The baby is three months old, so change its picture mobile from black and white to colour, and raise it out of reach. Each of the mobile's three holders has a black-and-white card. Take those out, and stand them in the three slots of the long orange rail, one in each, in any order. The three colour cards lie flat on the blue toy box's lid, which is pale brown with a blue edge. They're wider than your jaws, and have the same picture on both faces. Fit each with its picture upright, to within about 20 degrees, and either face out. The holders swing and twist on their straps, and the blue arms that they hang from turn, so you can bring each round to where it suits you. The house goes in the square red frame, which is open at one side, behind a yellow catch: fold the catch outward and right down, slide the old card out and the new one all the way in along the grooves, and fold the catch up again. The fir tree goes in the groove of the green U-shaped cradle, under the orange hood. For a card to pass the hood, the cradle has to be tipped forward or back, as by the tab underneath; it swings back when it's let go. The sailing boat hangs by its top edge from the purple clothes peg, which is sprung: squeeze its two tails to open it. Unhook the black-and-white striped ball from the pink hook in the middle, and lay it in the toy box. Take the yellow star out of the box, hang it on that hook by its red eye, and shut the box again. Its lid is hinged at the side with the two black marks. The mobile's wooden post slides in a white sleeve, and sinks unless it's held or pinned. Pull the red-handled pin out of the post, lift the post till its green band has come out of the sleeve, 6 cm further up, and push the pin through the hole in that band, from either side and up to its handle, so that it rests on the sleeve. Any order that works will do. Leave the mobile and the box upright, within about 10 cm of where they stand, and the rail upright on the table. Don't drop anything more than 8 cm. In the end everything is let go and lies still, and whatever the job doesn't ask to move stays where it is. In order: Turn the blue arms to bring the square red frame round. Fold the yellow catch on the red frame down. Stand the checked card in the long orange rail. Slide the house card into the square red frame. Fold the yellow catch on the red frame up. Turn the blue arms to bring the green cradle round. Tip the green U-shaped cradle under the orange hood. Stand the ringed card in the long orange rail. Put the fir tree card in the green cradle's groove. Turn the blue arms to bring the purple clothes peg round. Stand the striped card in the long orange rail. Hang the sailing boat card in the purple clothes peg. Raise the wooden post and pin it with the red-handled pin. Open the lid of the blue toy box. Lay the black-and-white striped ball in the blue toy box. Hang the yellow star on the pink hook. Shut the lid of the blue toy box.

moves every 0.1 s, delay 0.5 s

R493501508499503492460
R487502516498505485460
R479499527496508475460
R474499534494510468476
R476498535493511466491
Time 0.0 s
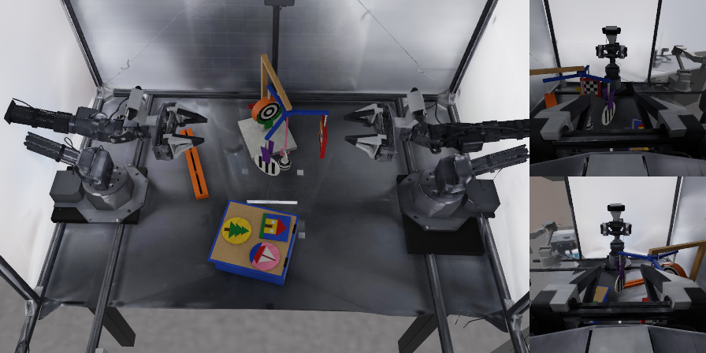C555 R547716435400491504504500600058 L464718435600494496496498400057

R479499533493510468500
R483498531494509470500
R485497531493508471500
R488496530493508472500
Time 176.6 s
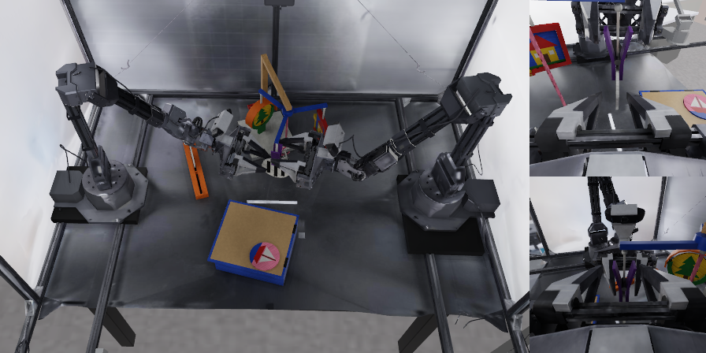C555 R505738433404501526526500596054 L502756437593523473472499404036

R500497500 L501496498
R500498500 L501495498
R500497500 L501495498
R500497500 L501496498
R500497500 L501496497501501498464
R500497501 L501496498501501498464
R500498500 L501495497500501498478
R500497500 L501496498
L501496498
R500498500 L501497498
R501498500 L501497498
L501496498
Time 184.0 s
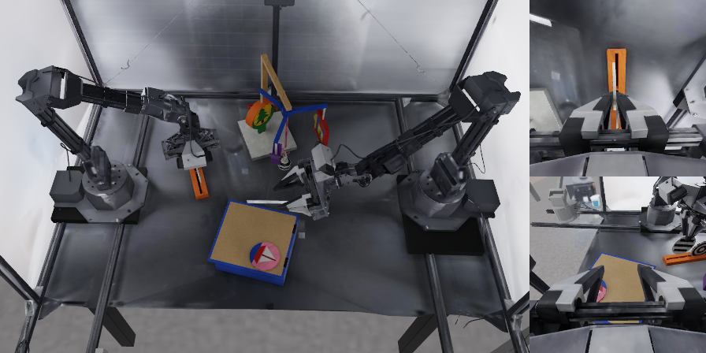C555 R503749398410539479480505598049 L451775449503600501404503474003

R483526505509507471500 L497506500499499503498
R486524511515508474500 L498505500499499503498
R488523512520508477500 L498505501500499503498
R493513507514505486500 L498505501500499503498
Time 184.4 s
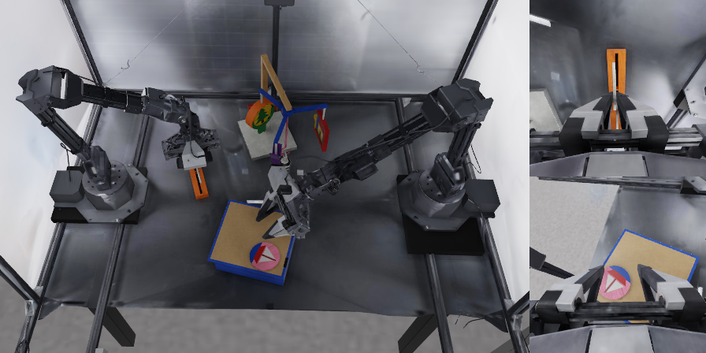C555 R495760387434569471473513595049 L451775449503600501403503474003

R496503502506502495500 L498505501
R497497501 L498505501
R497497501 L498505500499500503498
R497498502498502500500 L498505500
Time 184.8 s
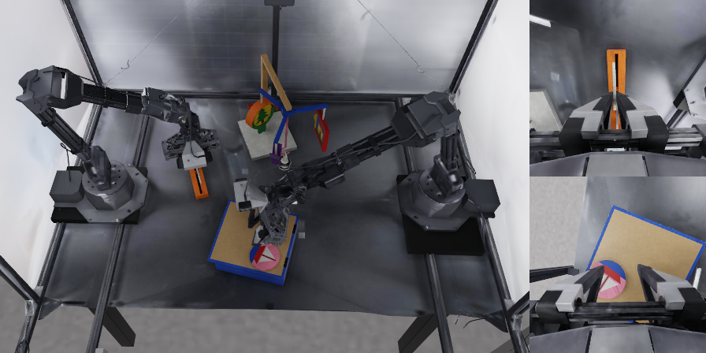C555 R490770390459591490484504599049 L451775449503600501403503474003

R497498502498502500500 L498505501
R497498501498502500500 L498505501500499503498
R497497502498502500500 L498505501500499503498
R497497501498502500500 L498505501500499503498
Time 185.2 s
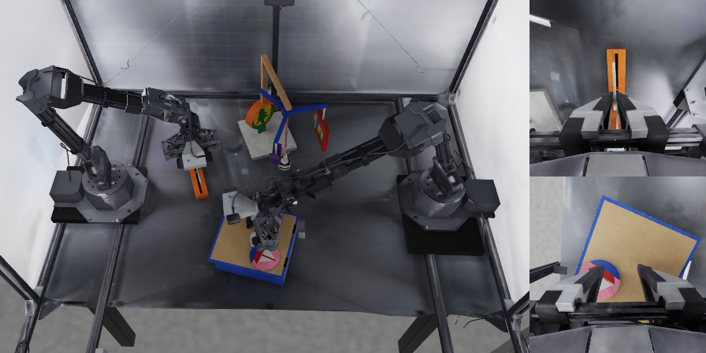C555 R490771390463593497484497599049 L451775449503600501403503474003

R498496501498502500500 L498505501500499503498
R498497501498502500500 L498505500499499503498
R497497502497502500500 L498505500499499503498
R497497502498502500500 L498505500
R497497501498502500500 L498505501
R497497502498502500500 L498505501
R498497501498502500500 L497508501500499503498
R498497501498502500500 L497510502500499504498
R498496501498502500500 L496513502499499505498
R497497502498502500500 L496511501499498504498
R497497502498502500500 L496511502499498504498
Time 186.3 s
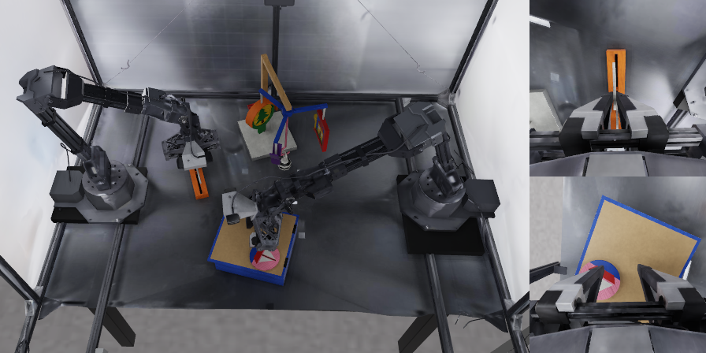C555 R490771390464593497484498599049 L451775449503600500403503474003

R497497502498502500500 L497512502499498504498
R498497501498502500500 L497511502499498504498
R497497502498502500500 L497508501500499503498
R498497501498502500500 L496507501
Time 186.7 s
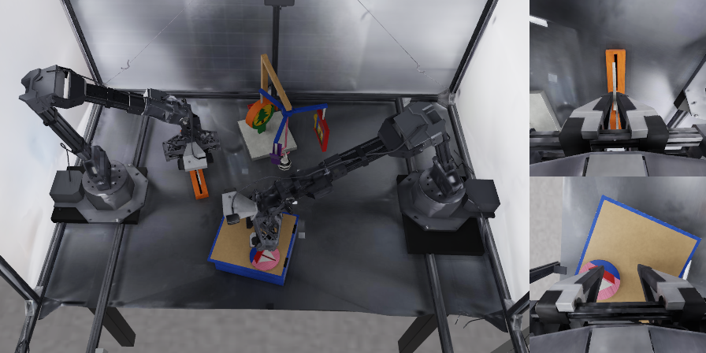C555 R490771390464593497484498599049 L451777449501600500403501474003

R497496501497502501500 L496506501500499503498
R498497501497502501500 L497505501500499503498
R497497502498502500500 L496505500499499503498
R499498502 L496505500499499503498
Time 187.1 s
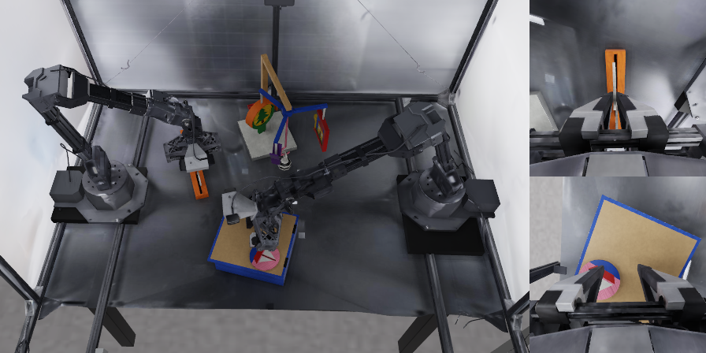C555 R490771390464593497484498599049 L451779450501600500404501473003

R498498502 L496505500499499503498
R498497501498502500500 L496505501500499503498
R498497501498502500500 L496505501500499503498
R498497501498502500500 L496505501500499503498
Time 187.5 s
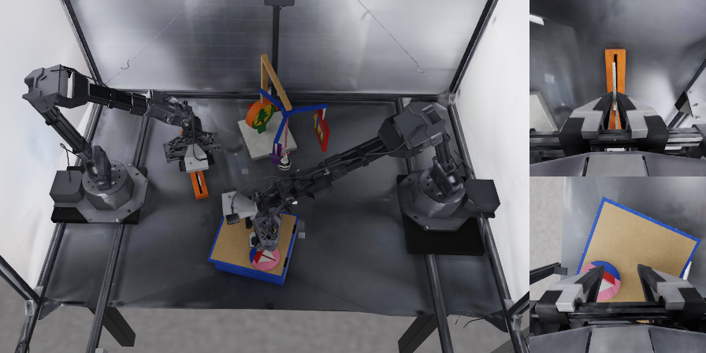C555 R490771389463593496484498599049 L451779450501600500404501474003

R498496502498502500500 L497505501500499503498
R498498502498502500500 L497505500499499503498
R497496502497502501500 L497505500
R497497502498502500500 L497505500499499503498
R498497502 L497505501500499503498
R499497502 L497505501500499503498
R498497502498502500500 L497505501500499503498
R498497501497502501500 L497505501500499503498
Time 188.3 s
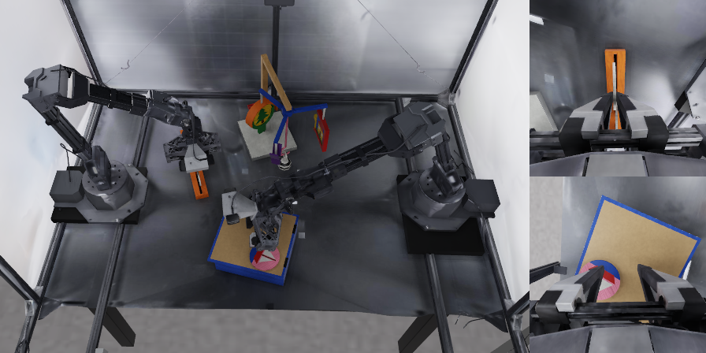C555 R490771390464593496484498599049 L451779450501600500404501473003

R498497501497502501500 L497505500499499503498
R498497502 L497505500499499503498
R499498502 L497498501
R499498502 L497490502500499501498
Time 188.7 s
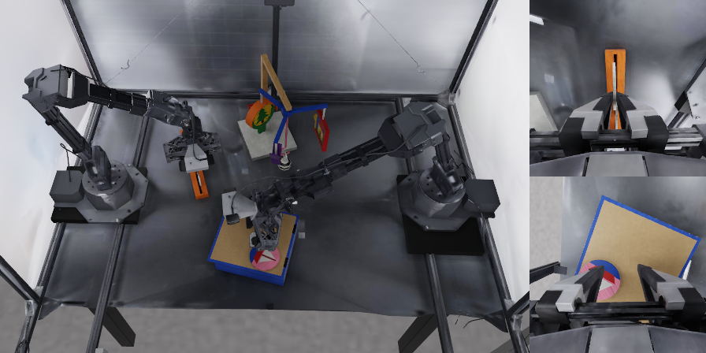C555 R490771390464593497485498599049 L451779450501600500404501474003

R499498502 L498494502500499501498
R499498502 L501500502
R499498502 L501506502500499503498
R499498503 L500507502500499503498
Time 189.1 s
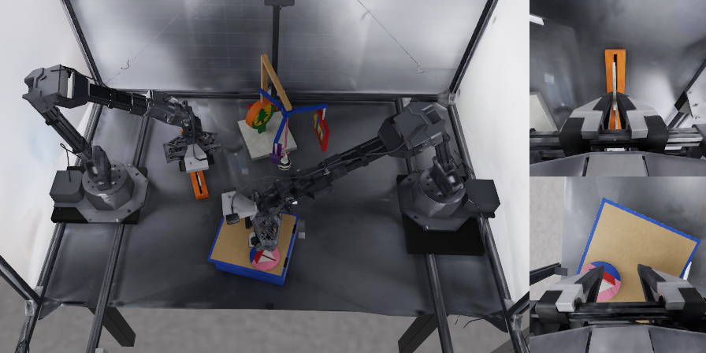C555 R489771389463593496484498599049 L450779450500600500404500473003

R499498503 L500508502
R499498503 L500510501
R499498503 L499508501
R499498503 L498507501
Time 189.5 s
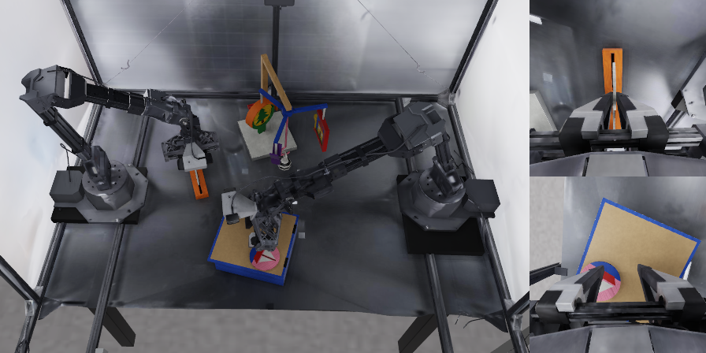C555 R489771389463593496485498599049 L450778450500600500404500473003

R499498503 L497506500499499503498
R499498503 L496506500499499503498
R499498503 L496506501499499503498
R499498503 L497505501500499503498
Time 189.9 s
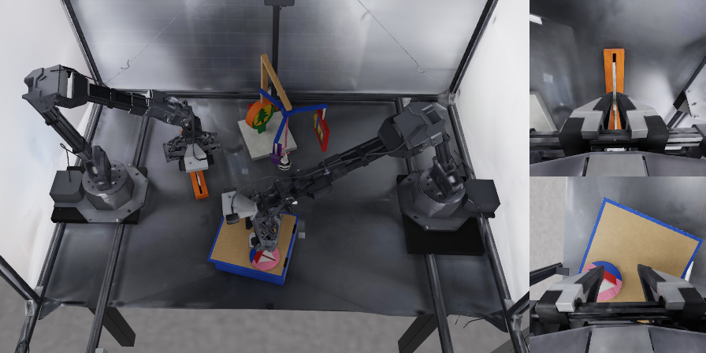C555 R489771389463593495485499599049 L451779450500600500404500473003

R499498503 L496505501500499503498
R499498503 L497505501500499503498
R499498503 L497505500499499503498
R499498502 L497505500499499503498
R500498503 L497505500499499503498
R499498503 L496505501500499503498
R499498503 L496505501500499503498
R499498504 L497504501
R500498503 L497504501
R499498504 L498504500
R499498503 L497504500
R500498503 L497504500
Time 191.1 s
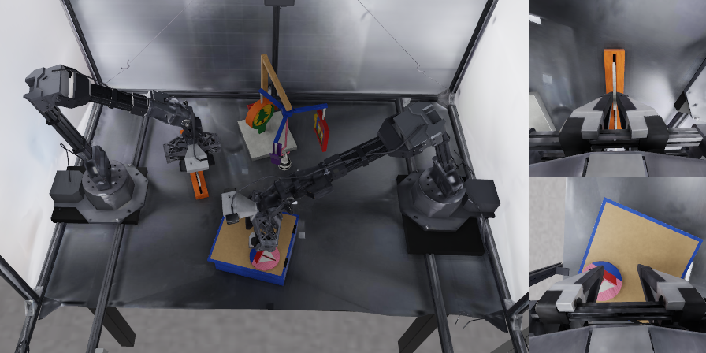C555 R489771389463593495485499599049 L450780450500600500404500473003

R499498504 L498503500
R499498503 L498503500
R499498503 L498503500
R499498504 L498503501
R499498504 L498503501
R499498503 L498503501
R499498504 L499502501
R499498503 L498502500
R499498504 L498502501
R499498504 L499502500
R499498503 L499502500
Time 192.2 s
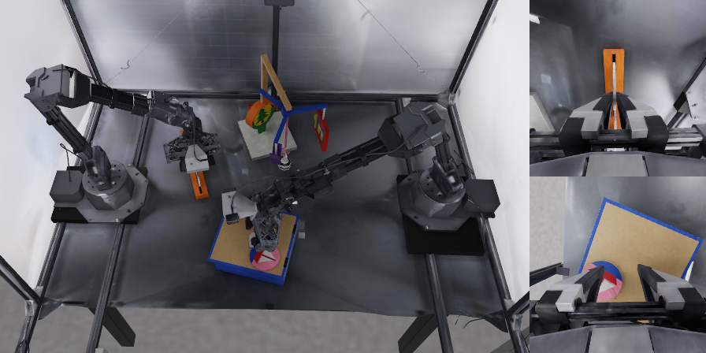C555 R489771389463593495485499599049 L450780450499600500404499473003

R499498503 L499502500
R500498503 L499502501
R499498504 L498502500
R499498503 L499502500
R499498504 L499502500
R499498503 L498502501
R499498503 L499503500
R499498503 L499505500500500500498
R499498502 L498508500
R499498502 L498510500
R499498503 L498508500
R500498502 L498508500
R500498502 L498508500
R500498502 L498509500
R500498502 L498510500
R500498502 L498507500
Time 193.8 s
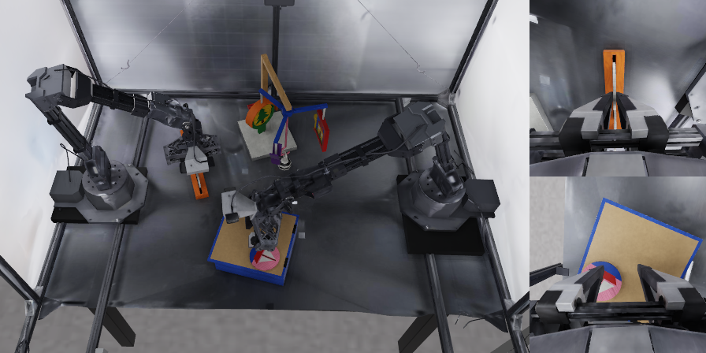C555 R489771389463593495485499599049 L450782450500600500404500473003

R500498502 L498505500
R500498502 L497505500
R499497501 L498504500
R500497500 L498504500
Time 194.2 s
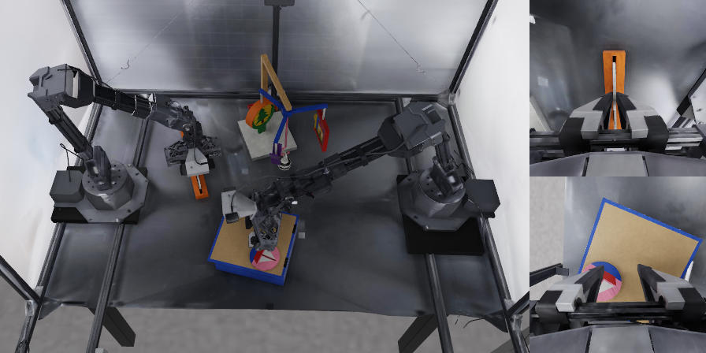C555 R489771389463593495485499599049 L450784450500600500404500473003

R500497499 L498505500
R500497499 L498504500
R500498500 L498504500
R500497499 L498505500
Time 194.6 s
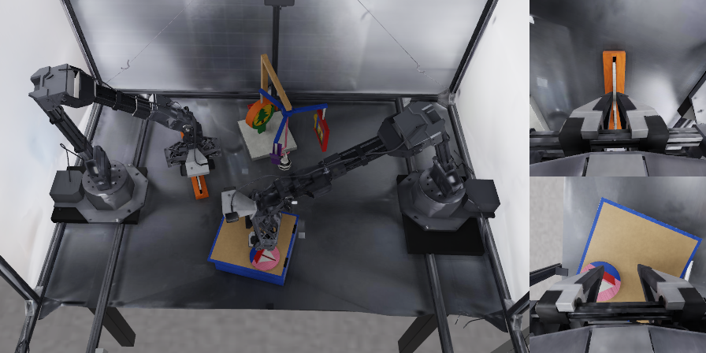C555 R489771390463593495486500599049 L450784450500600500404500473003

R500497499 L498504500
R500497499 L498504500
R500497499 L498504500
R500498499 L498505500
R500498500 L498505500
R500497499 L498504500
R499506494 L498503500500500501522
R498515488500501501500 L498502500500500501522
R499522483 L499501500500500501515
R502528477
R504524473 L500482500
R504519472 L501464500500499500500
R502515480 L515456500503493489531
R499514487 L527459500506486479531
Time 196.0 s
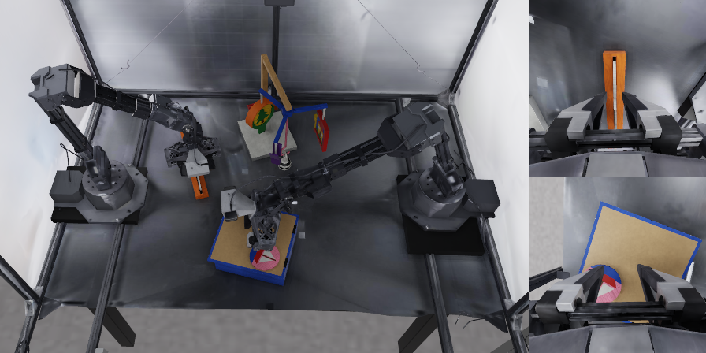C555 R488773389461592495489500599049 L450784450500600500404500473023

R498510494 L536469498506482471518
R498506495 L541477497505482467500
R500506496 L539483496502482466500
R501506495 L538485495499483465500
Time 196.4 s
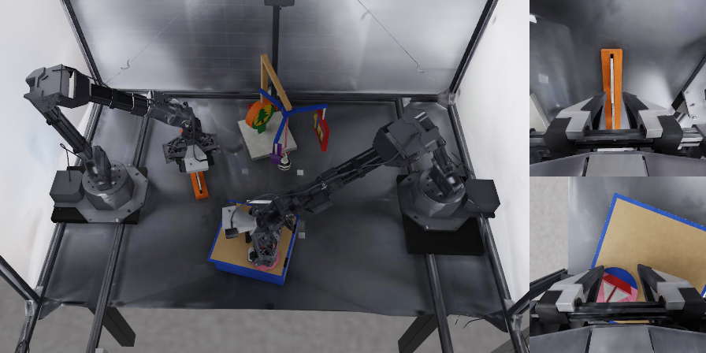C555 R489780382463593496488500599049 L450776450501600501405501469036

R507505498500506499500 L537483494495485465500
R515505501500512499500 L536481494492487465500
R519506502501515499500 L532480494489490468500
R520507503502516498500 L528480493487493470500
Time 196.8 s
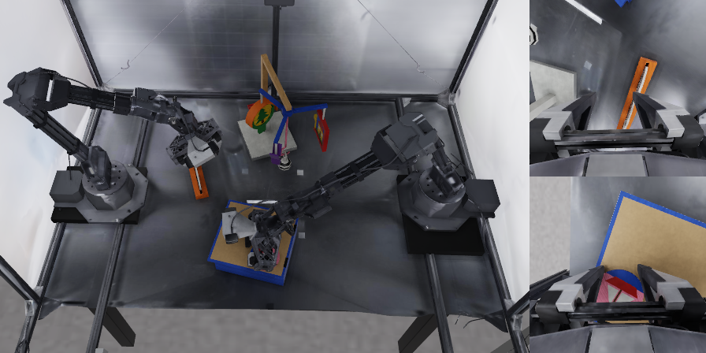C555 R489781381462592495488500599049 L463768449536593511423536448054

R519506502502515498500 L528475491481495468500
R519506502502515498500 L528471490475497465500
R519507502501515498500 L525470491471500468500
R519507503501515498500 L521472489471505472500
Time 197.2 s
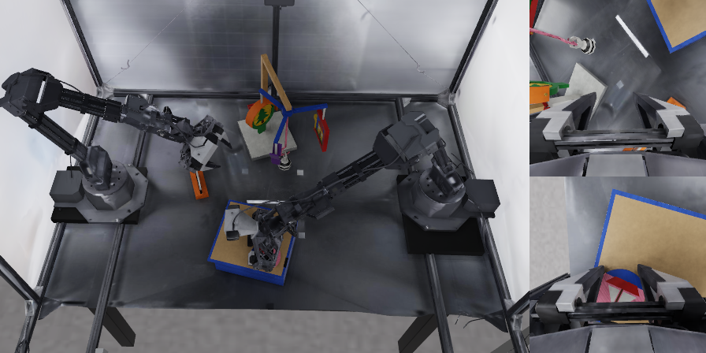C555 R491781382461592500502501600049 L475762447569572513455556431054

R520507503502515498500 L516474486471510476500
R520508503502516497500 L513475486470512479500
R521508502502516497500 L510475488469515483500
R521508504502516497500 L508475489469517485500
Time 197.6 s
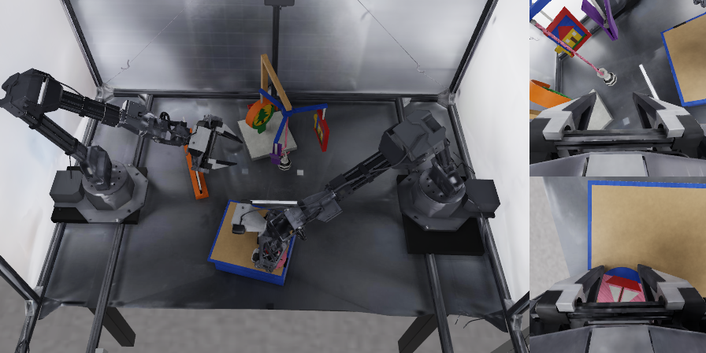C555 R495781384461592508524502597049 L485752444591541502482545413054

R516508502502509497500 L506480494481512490500
R511507499502503497500 L504489498493506494500
R505503506502500497500 L503495500499502497500
R501499513502500497500 L503496500
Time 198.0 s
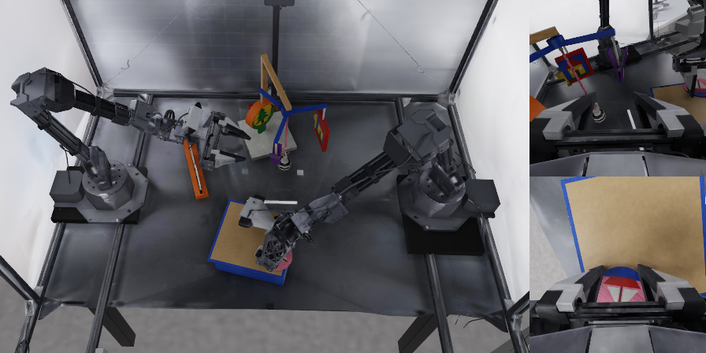C555 R500781386464592515544503590049 L489743440597513480478514403054

R501491518502492498500 L503497501
R500483523501485499500 L503497501
R503475523500477500500 L503497501
R506472521500472500500 L503496501
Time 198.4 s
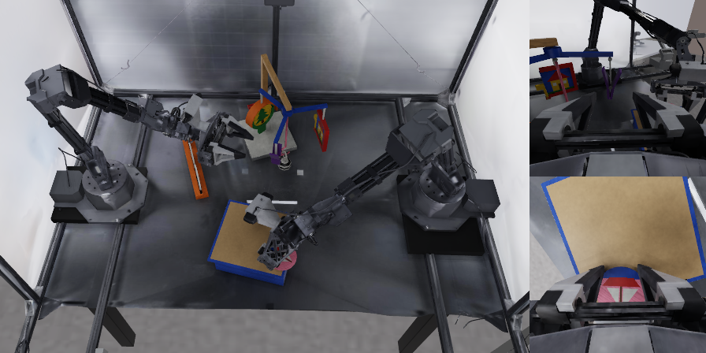C555 R502781387466592518552502585048 L490739438595501469469500405054

R513482501498468506486 L503496501
R517493484494466511486 L503496501
R522501471494465515492 L503496501
R524503469495465518500 L503496502
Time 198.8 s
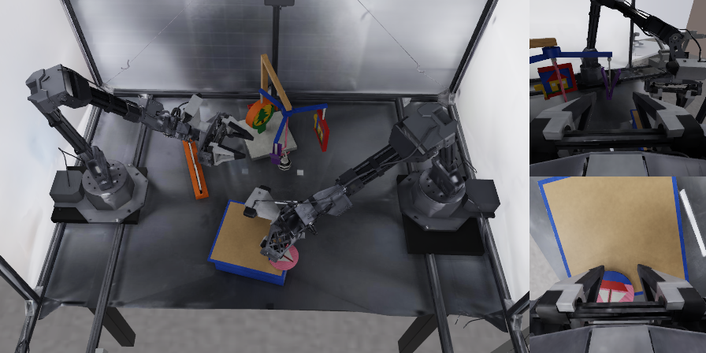C555 R503777392466593515540500591048 L490739438595501469469500405054

R525504469498466521500 L503497502
R526506471500468523500 L502497501
R527508475504469526500 L501498501
R528508478506470529500 L501498501
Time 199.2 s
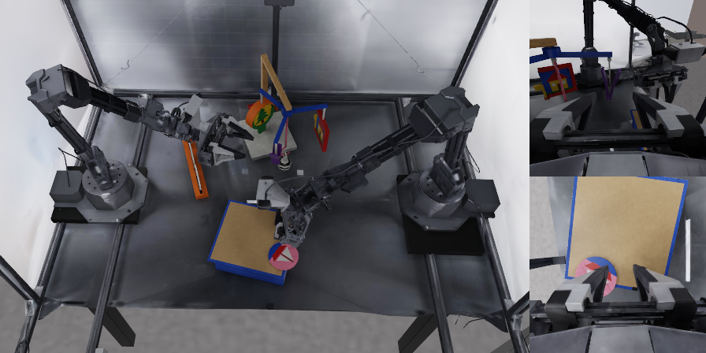C555 R508772392454588493496506600035 L490739438595501469469500405054

R527509482510473529500 L501498501
R524510487511478528500 L501498501
R521511494514483527500 L501498501
R520513498517485528500 L501498501
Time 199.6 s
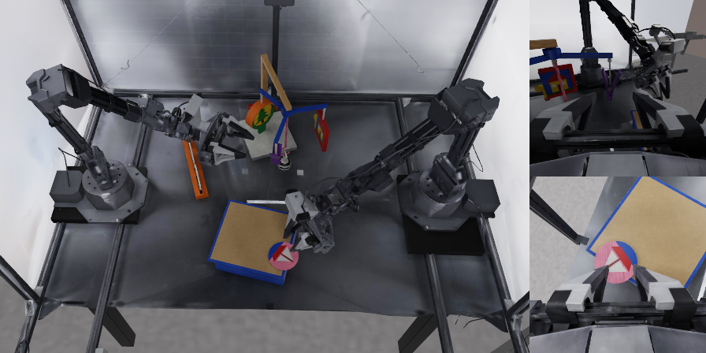C555 R516772383437573471456498590035 L490739438595501469469500405054

R517516503521487528500 L501498501
R516517506523490527500 L501498501
R512516510525493527500
R510516511527495526500
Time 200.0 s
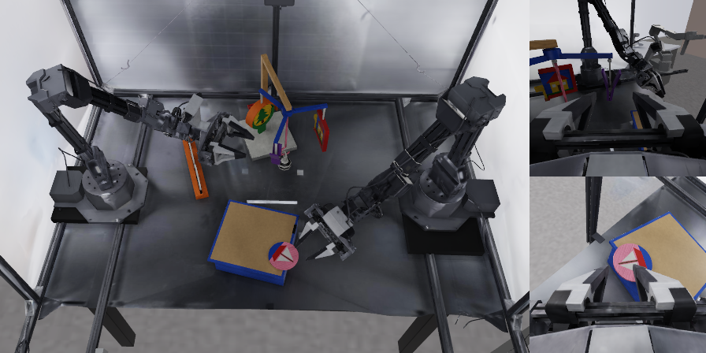C555 R523772379424551459438464570035 L490739438595500469469500405054

R507517514529497525500
R506517515529499524500
R504515516530501523500
R504515517531502523500
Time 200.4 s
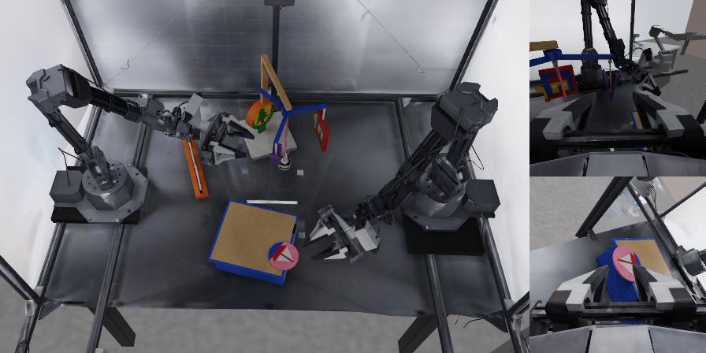C555 R527774381414532460451426546035 L491738438595500469469500405054

R504513511520502513500
R505512505509501504500
R505511502503500499500
R505511500502499497500
